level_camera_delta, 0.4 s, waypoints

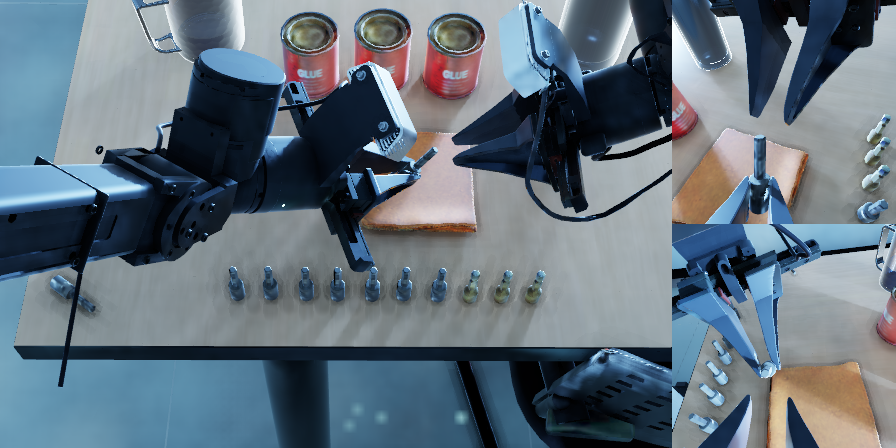R 107 593 433, -90 44 -1, 6 15 99, 20. L 52 616 423, 83 45 34, 33 11 -94, 12. Camera 698, 0 86 52, 100 0 0

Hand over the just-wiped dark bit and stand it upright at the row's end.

R497494498500499504501 L500500500500500500488
